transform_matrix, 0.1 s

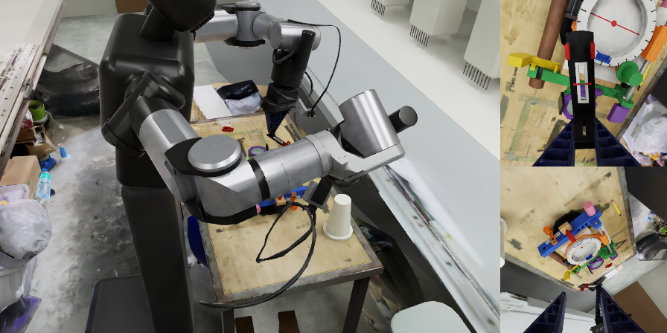R 319 -243 302, -23 57 -79, -88 23 42, 33. L 304 73 208, -18 -8 -98, -82 -54 19, 18. Camera 113 -981 905, 9 78 -62, 99 -12 0
right matrix: -0.420 -0.877 -0.232 0.319 -0.791 0.228 0.568 -0.243 -0.445 0.422 -0.790 0.302; gripper: 0.033
left matrix: 0.547 -0.817 -0.180 0.304 -0.836 -0.543 -0.080 0.073 -0.032 0.194 -0.980 0.208; gripper: 0.018

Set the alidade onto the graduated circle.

right gripper: 0.034
left matrix: 0.282 -0.936 -0.212 0.291 -0.959 -0.276 -0.055 0.033 -0.007 0.219 -0.976 0.188; gripper: 0.000
